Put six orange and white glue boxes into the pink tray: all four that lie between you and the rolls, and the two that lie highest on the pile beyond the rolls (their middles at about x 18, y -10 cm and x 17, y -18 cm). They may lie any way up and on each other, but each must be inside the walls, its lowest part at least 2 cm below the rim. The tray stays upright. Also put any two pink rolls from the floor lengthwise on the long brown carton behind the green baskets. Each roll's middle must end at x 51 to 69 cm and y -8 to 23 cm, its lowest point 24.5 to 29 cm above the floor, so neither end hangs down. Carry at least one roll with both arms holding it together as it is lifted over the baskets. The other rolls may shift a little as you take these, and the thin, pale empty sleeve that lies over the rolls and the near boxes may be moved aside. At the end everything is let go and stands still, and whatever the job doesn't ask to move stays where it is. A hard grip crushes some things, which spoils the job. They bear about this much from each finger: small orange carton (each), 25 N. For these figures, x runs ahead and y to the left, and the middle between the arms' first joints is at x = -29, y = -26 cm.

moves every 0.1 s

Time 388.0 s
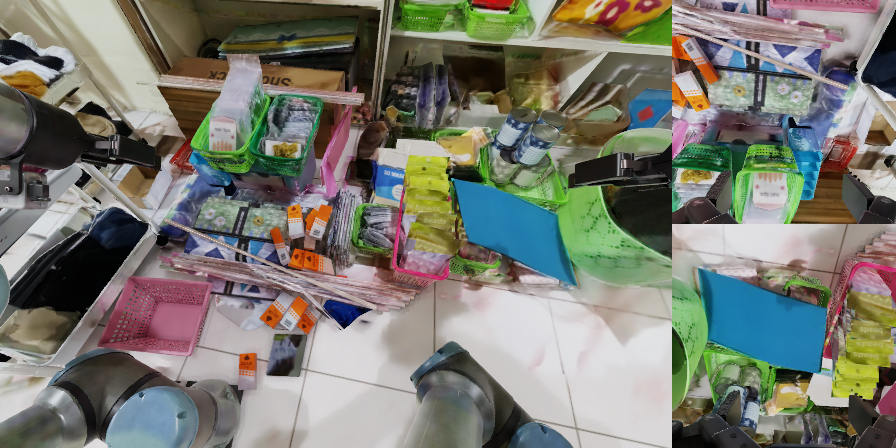C559 R598583316506587549400503507088 L416584331504586550400499508088

R492504497499500500463 L492494500500500500462
R484507495498499500463 L484487499499500500462
R466514489495499500464 L474479499499500500463
R455519485493499500482 L472477499498500500479
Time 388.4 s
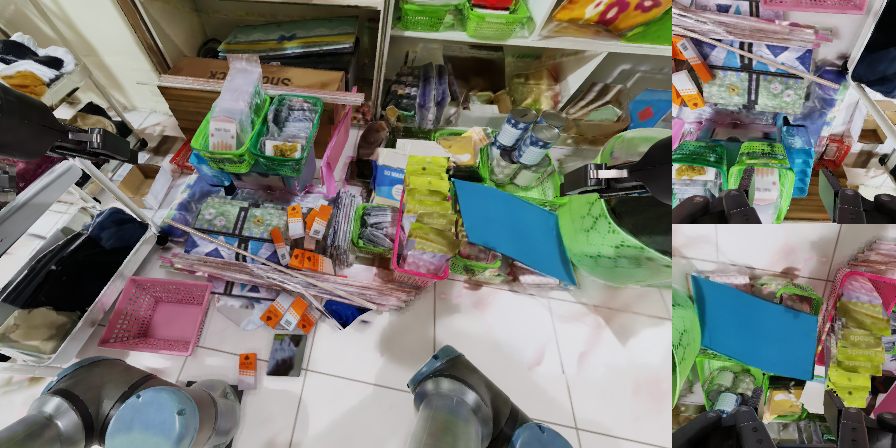C559 R590587314505589545400503506052 L410579331504587550400500508052

R441525480491498500500 L469476499499500500495
R437527479490498500500 L470476499
R434528478490498500500 L469476498499500500500
R434529478490498500500 L470476499
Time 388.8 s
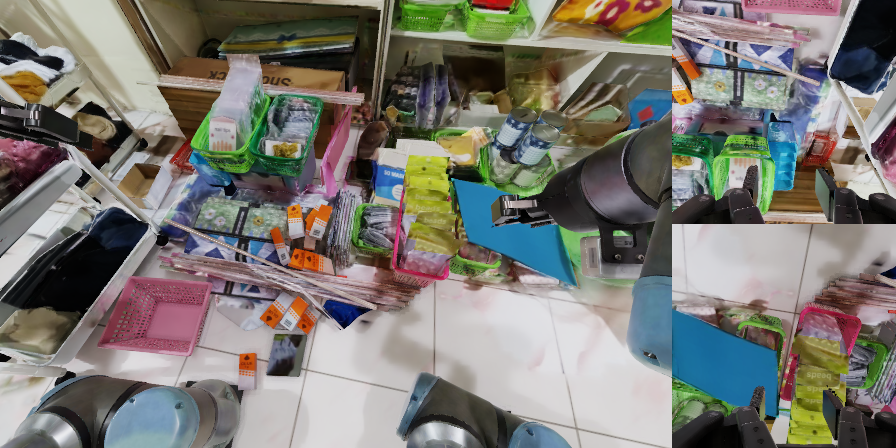C559 R567596306504594534400503503051 L399570330504587549400500508050

R434529478490498500500 L474480499498500500500
R434529479490498500500 L479484499
R434529478490498500500 L488491499
R434529478490498500500 L495496500
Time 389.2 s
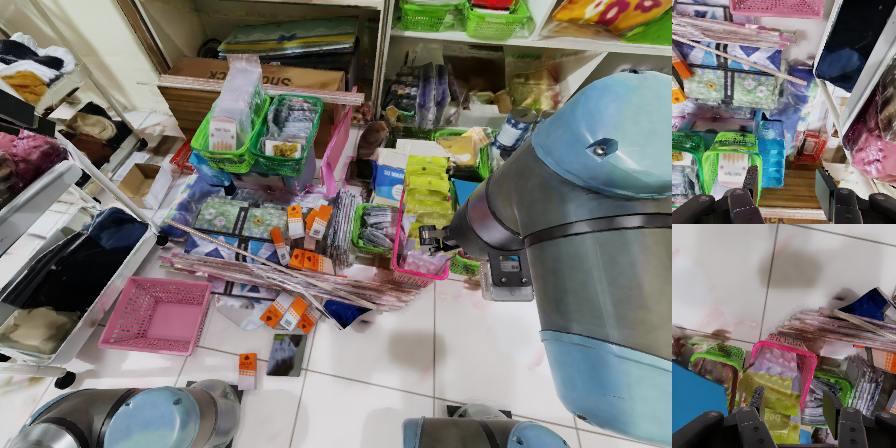C559 R543607299503597523400503500051 L392565330504588547400500508050

R434529478490498500500
R434529478489498499500
R434528478490498500500
R433528478490498500500
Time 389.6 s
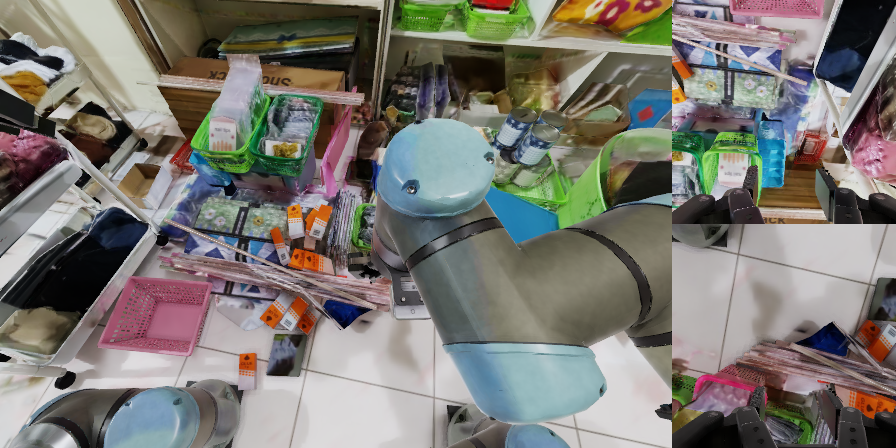C559 R519618291503599509400504497051 L392565330504588547400500508050

R434529478490498500500
R434529479490497500500
R434530479490498500500
R434531479490498500500
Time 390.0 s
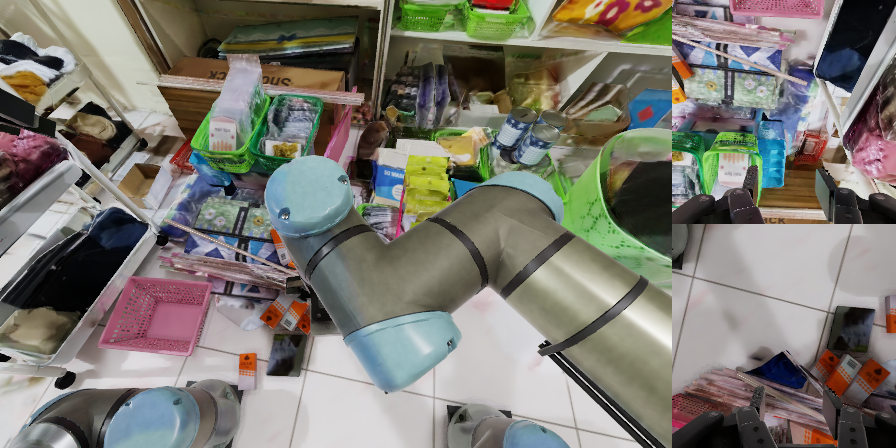C559 R495628283503600497400503494051 L392565330504588547400500508050

R435533479492499500500
R436534479494498500500
R437535480495499500500
R437536480494499500500
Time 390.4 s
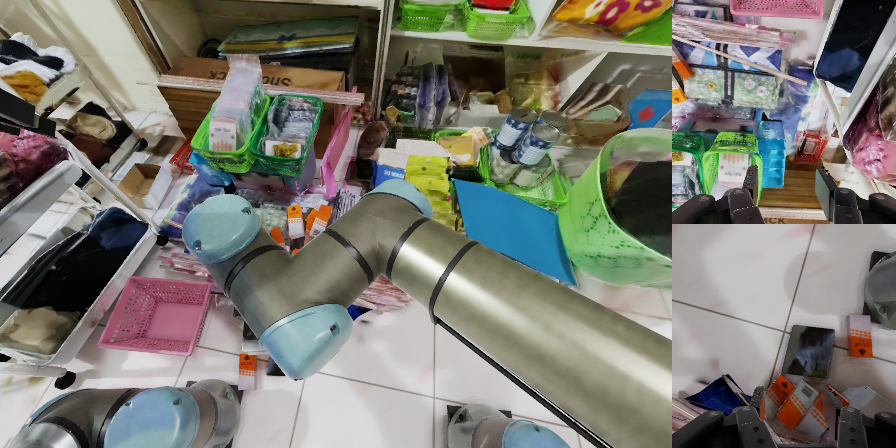C559 R475639277503599489400503492051 L392565330504588547400500508050

R437537480494499500500
R438538479495499500500
R444534481495499500500
R450531484496499500500
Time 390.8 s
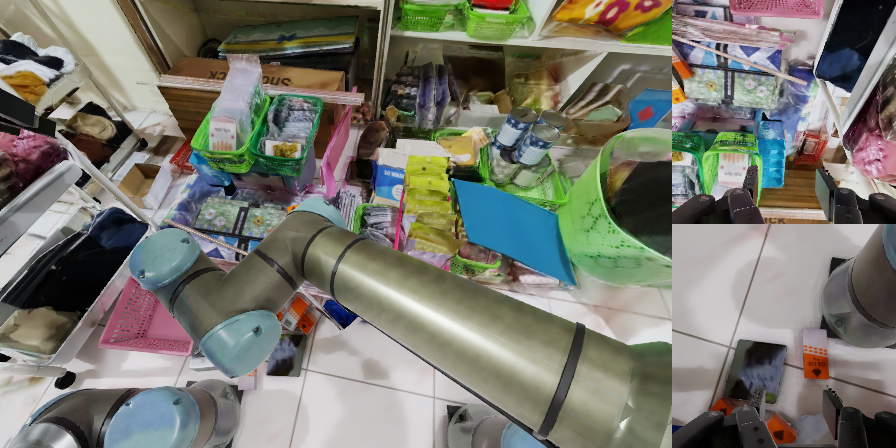C559 R451654269504598482400502490051 L392565330504588547400500508050

R464521489497499500500
R474515492
R488506496
R494503498
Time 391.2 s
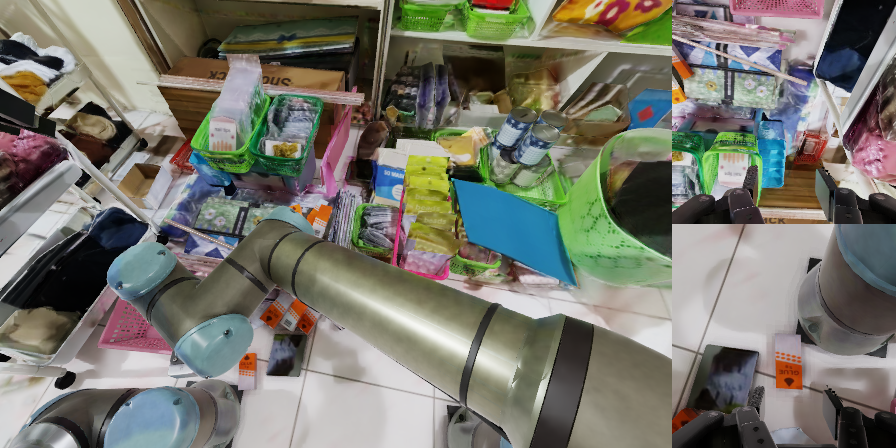C559 R442659267504598480401502490051 L392565330504588547400500508050

hold
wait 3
R500509498499500500500
R501518496499499501500
R503534492
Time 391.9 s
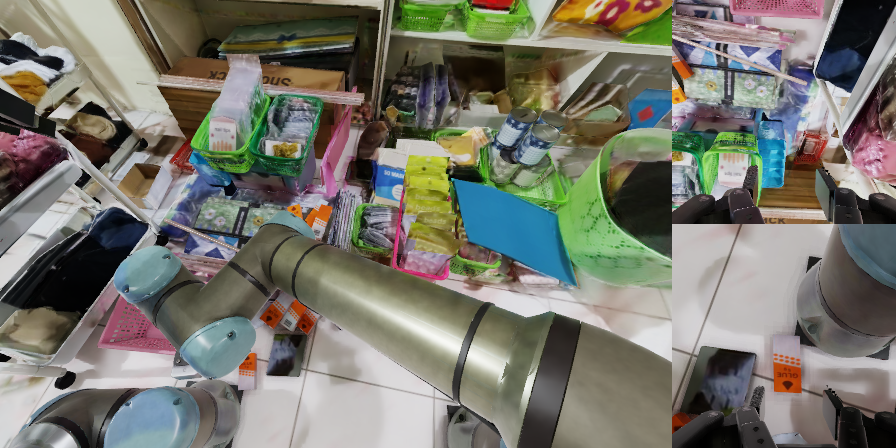C559 R442663266503598479401501489051 L392565330504588547400500508050

R504544490500497501500
R504547489
R503544490
R502532493
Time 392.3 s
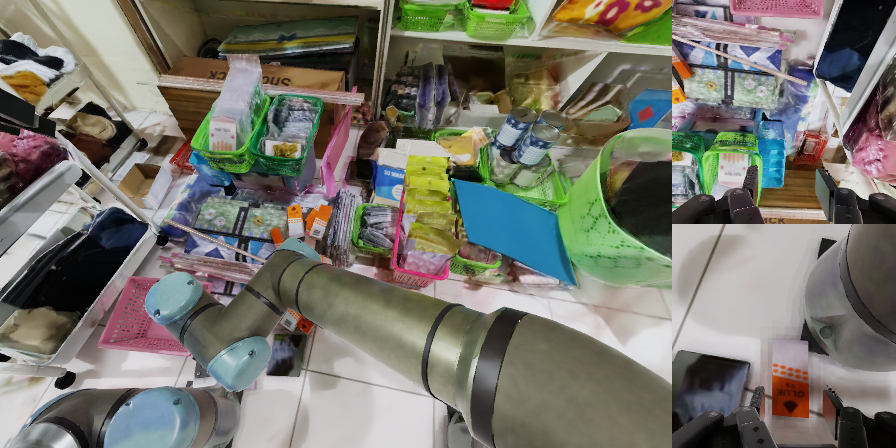C559 R443677263503598480401500487051 L392565330504588547400500508050

R501524494
R501515496
R501513496
R501508498
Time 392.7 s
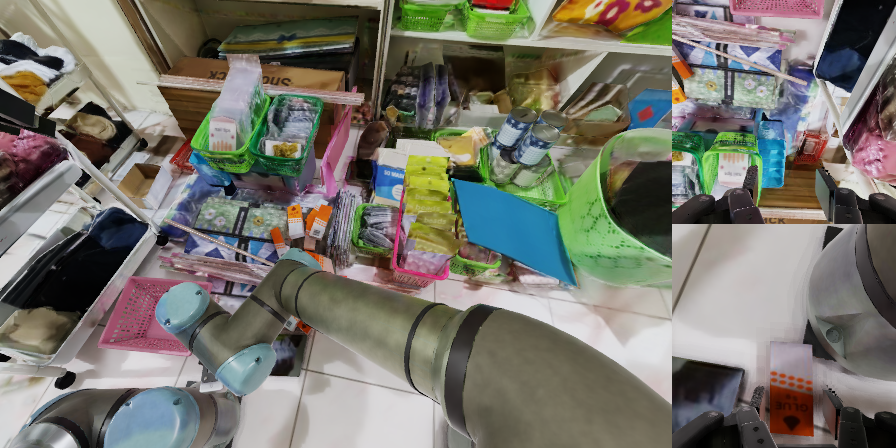C559 R443685261503598480401500487051 L392565330504588547400500508050

R501505499
R501502500500500500486
R501501500500500500486
R501500500500500500487
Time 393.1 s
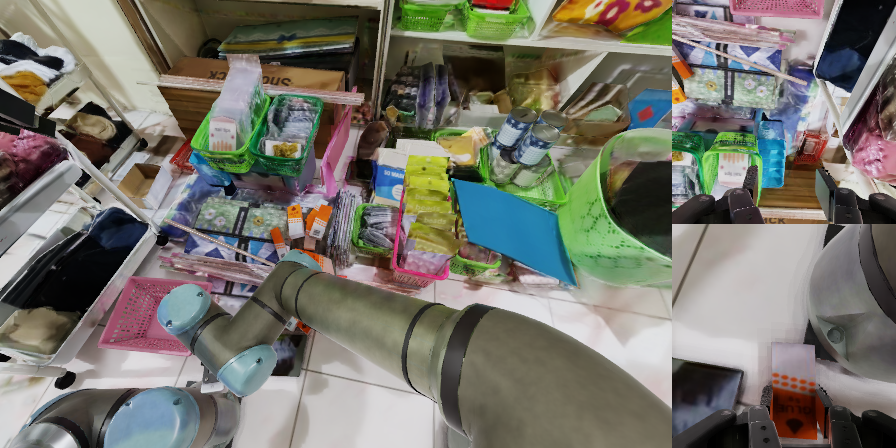C559 R443685261503598480401500487037 L392565330504588547400500508050

hold
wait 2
R501489500
R501478500
R499464503
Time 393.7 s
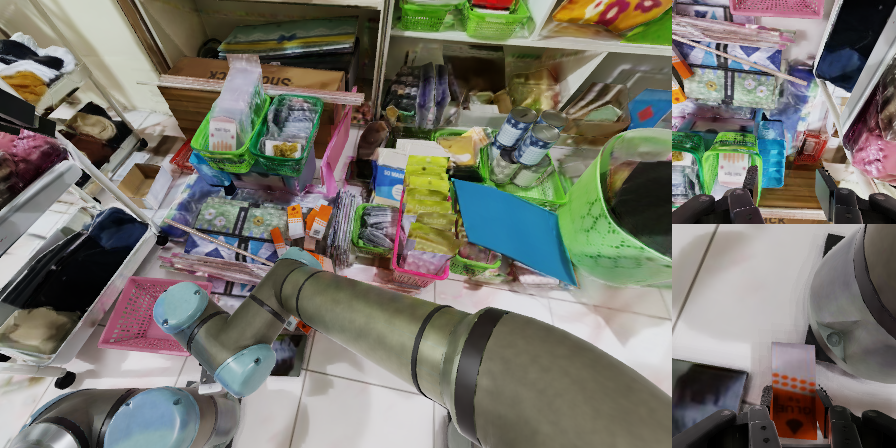C559 R444681260503598479401501487037 L392565330504588547400500508050

R498458507
R498448518500502501500
R498442526500503501500
R486442535501505501500
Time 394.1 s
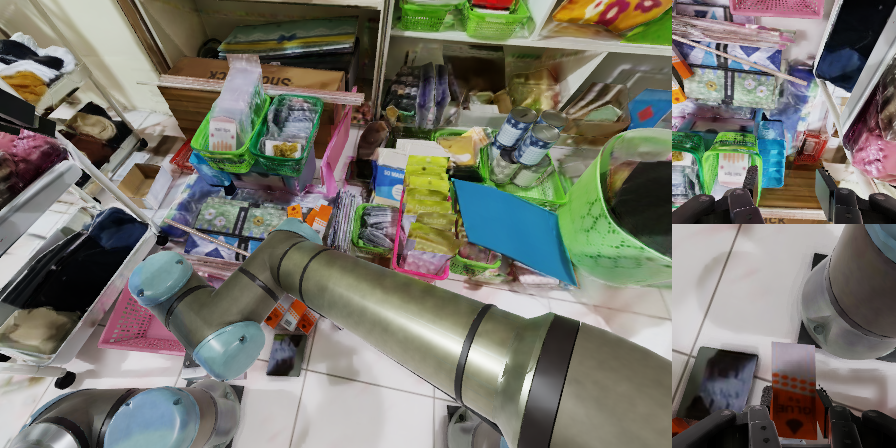C559 R443663267502598479401500489037 L392565330504588547400500508050

R473446537502506500500
R452466536502508500500
R440483531501508500500
R430498527501508500500
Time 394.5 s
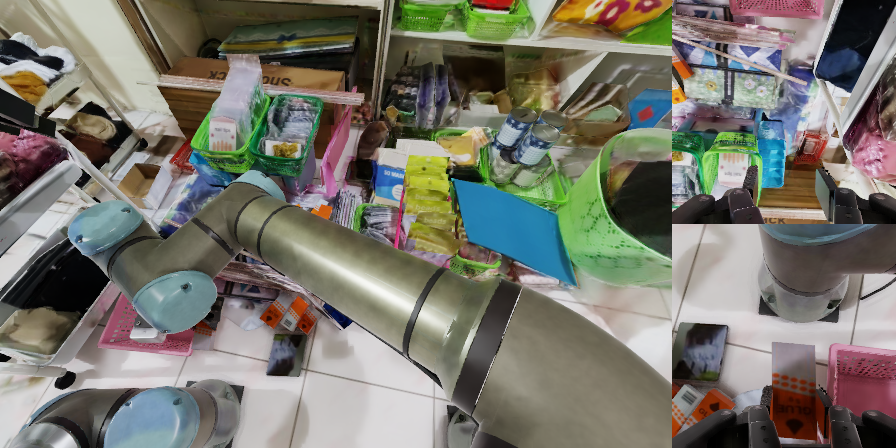C559 R426651280500598481400500499037 L392565330504588547400500508050

R429499525501507500500
R435501522501507500500
R442501520501506500500
R459501514501504500500
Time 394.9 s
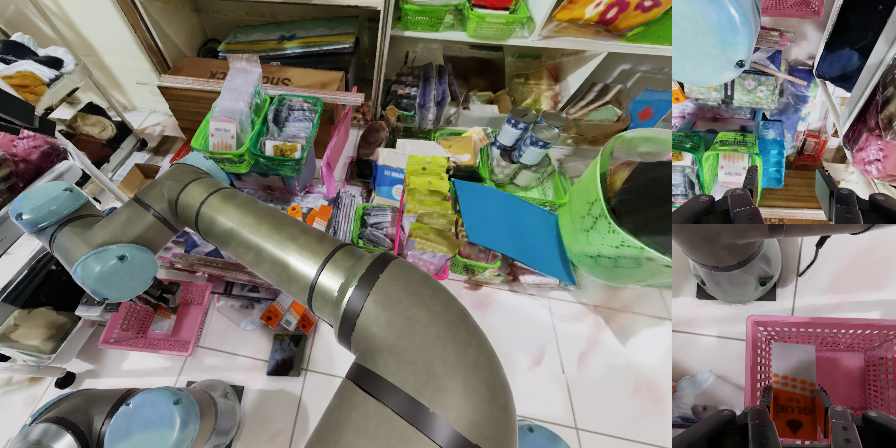C559 R405651287499598482400500506037 L392565330504588547400500508050

R470501510500503500500
R487501504
R494501501
hold
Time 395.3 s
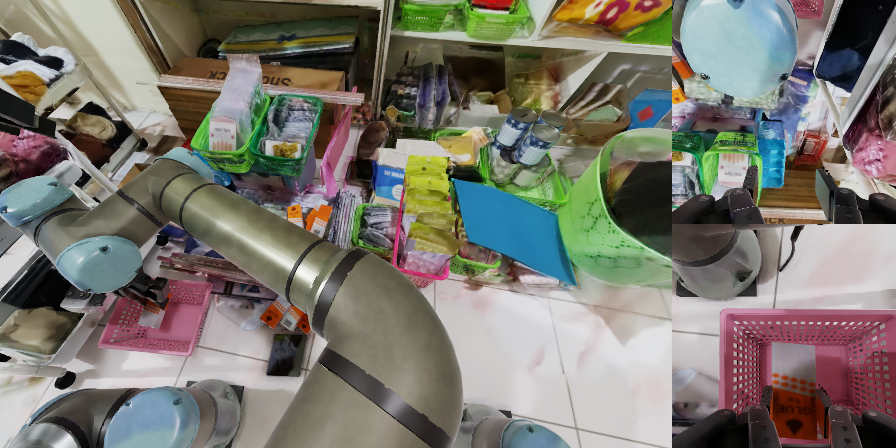C559 R398651290498598482400500509037 L392565330504588547400500508050

hold
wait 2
R499510499
R498520499
R499538499
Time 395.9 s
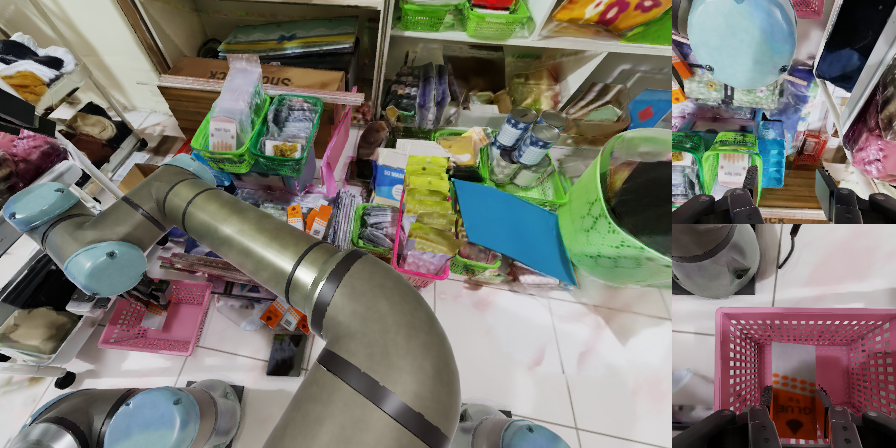C559 R398655290498598482400500509037 L392565330504588547400500508050

R499549500
R500556500
R500556500
R501546499
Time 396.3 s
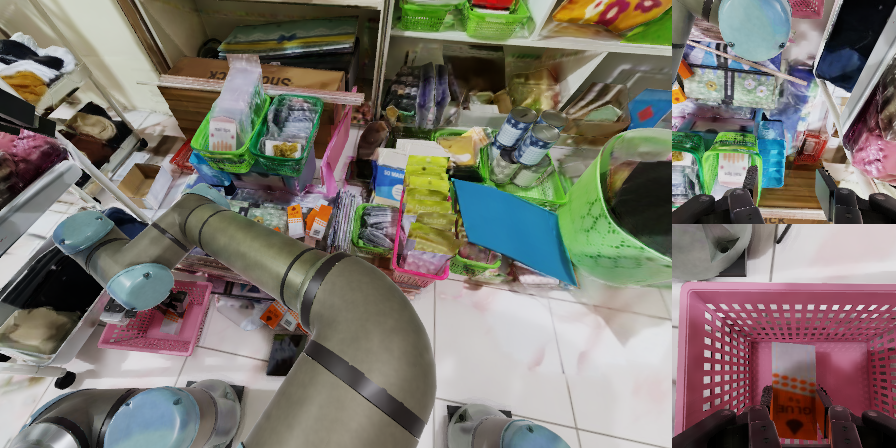C559 R398674290498598482400500509037 L392565330504588547400500508050

R501537500
R500525500
R500521500
R500512500
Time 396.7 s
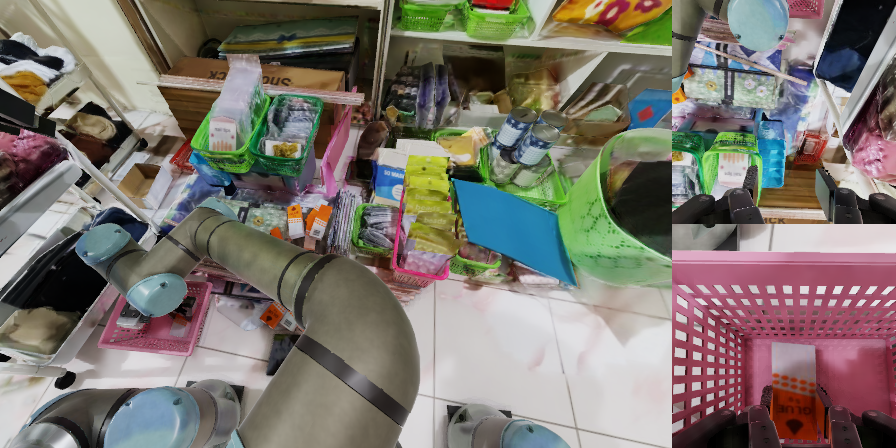C559 R398683290498598482400500509037 L392565330504588547400500508050

R501507500
R500503500500499500508
R500502500500499500508
R500501500500499500507
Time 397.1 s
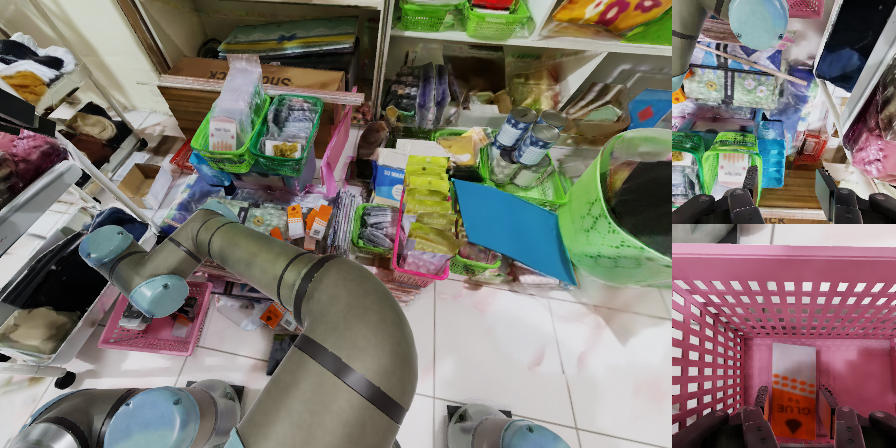C559 R398684290498598482400500508045 L392565330504588547400500508050

hold
hold
hold
R500490500
R500480500
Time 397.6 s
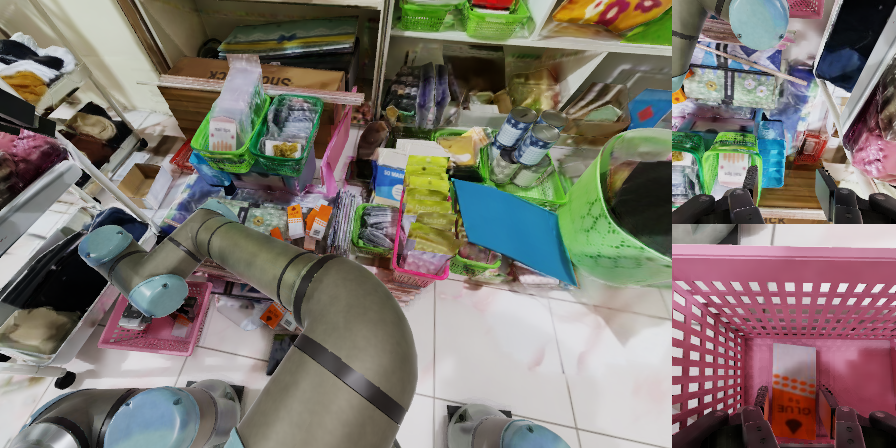C559 R398683290499598482400500508045 L392565330504588547400500508050

R500459500
R500445500
R509435501501502500500
R519435501502505499500
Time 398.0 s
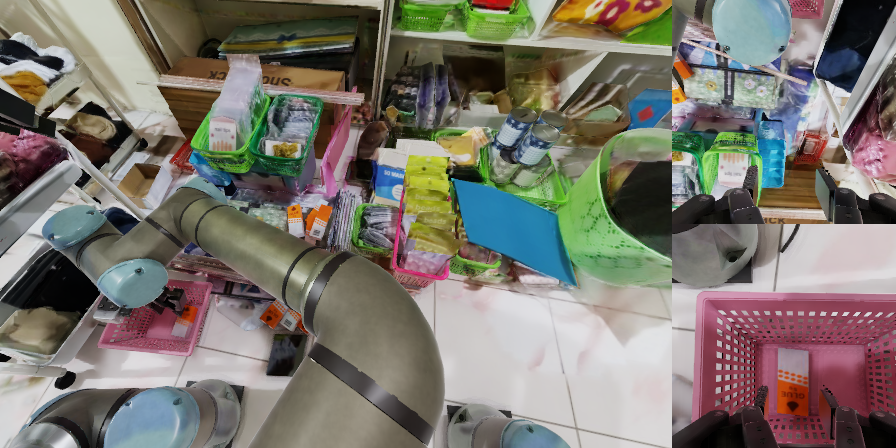C559 R399664289499598483400500509045 L392565330504588547400500508050

R543457504504512498509
R561481505505517498509
R574500506506520498509
R574500506506520498500
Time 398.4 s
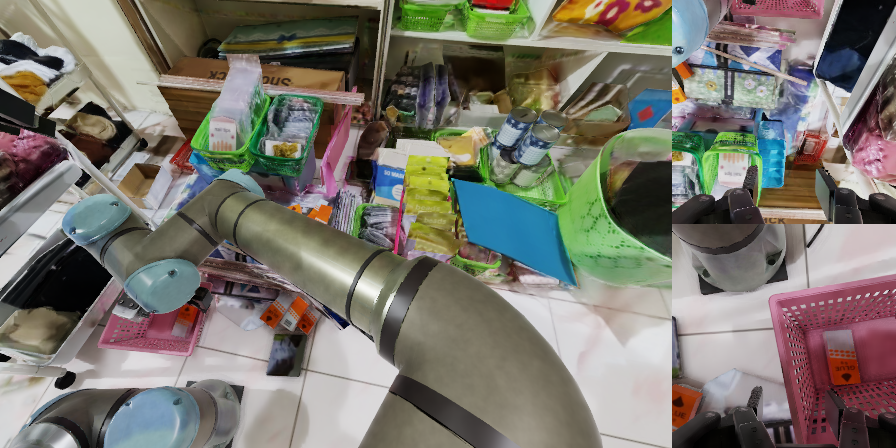C559 R421658290499599489404502529054 L392565330504588547400500508050

R574502506506520497500
R574502506506520497500
R566502505505518498500
R559502505505516498500
